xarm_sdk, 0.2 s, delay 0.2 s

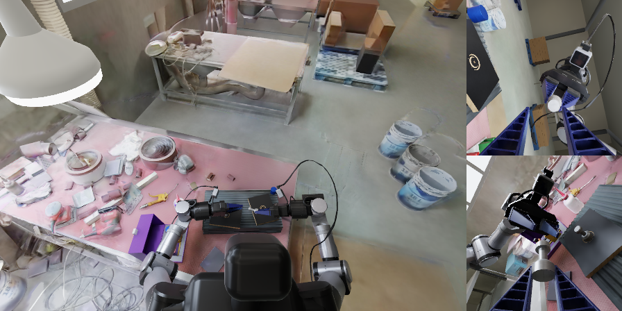R 418 -101 265, 14 97 -21, 59 -25 -77, 26. L 447 -23 257, 16 -99 1, -20 -3 98, 41. Camera -73 43 1234, 66 -3 -75, -2 -100 2
right.set_servo_cartesian([418.1, -101.4, 265.3, -105.0, -37.3, 1.0])
right.set_gripper_position(210)
left.set_servo_cartesian([446.9, -22.7, 257.0, 89.7, -11.6, 9.3])
left.set_gripper_position(337)

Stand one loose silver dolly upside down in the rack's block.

right.set_servo_cartesian([390.5, -139.7, 258.1, -109.9, -36.4, 4.4])
right.set_gripper_position(95)
left.set_servo_cartesian([449.7, -5.9, 247.9, 101.5, -18.7, 6.3])
left.set_gripper_position(342)
